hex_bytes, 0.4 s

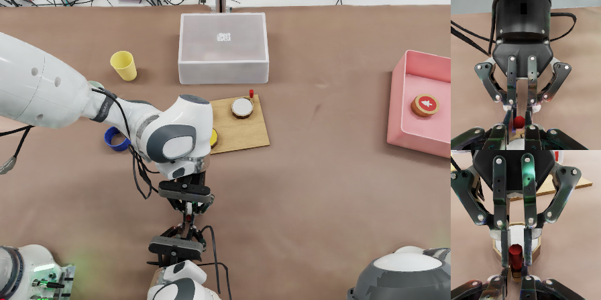R -109 845 113, 11 57 81, 99 1 -13, 14. L -107 813 123, -9 76 -64, -99 -1 13, 14. Camera 867, 0 93 37, 100 0 0

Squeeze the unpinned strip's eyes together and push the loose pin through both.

7FB80B7F77F68067FB9327B680285A800800800FFF
